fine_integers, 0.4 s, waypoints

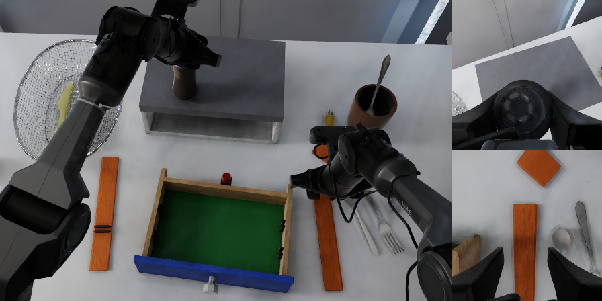R 375 -201 44, 12 0 -99, 4 -100 0, 54. L 561 73 229, 59 -24 -77, -39 -92 -1, 50. Camera 5 7 861, 49 -1 -87, 2 -100 3
37474,-20070,4423,-31347,-670,-1891,5379,56133,7321,22890,27894,-5672,10125,5047

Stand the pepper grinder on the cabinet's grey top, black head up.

37898,-19958,814,-31335,-634,-1936,5382,56455,6744,22152,27650,-5732,10483,968
